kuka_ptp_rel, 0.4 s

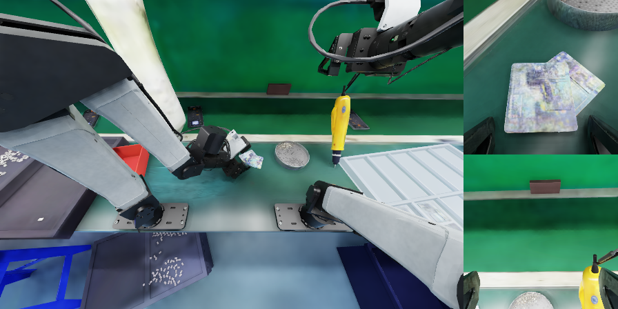R joints -18 52 65 -49 -16 -10, 277 -270 304, 82 2 -57, 2 -100 -2, 98. L joints -48 94 14 44 10 6, 201 -38 14, 41 -71 -58, -86 -51 1, 76. Camera -87 1 425, 61 0 -80, 0 -100 0

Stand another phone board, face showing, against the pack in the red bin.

L: PTP_REL {A1 -0.09, A2 3.43, A3 -1.03, A4 4.59, A5 -0.07, A6 0.01}
L: GRIP(76.4)
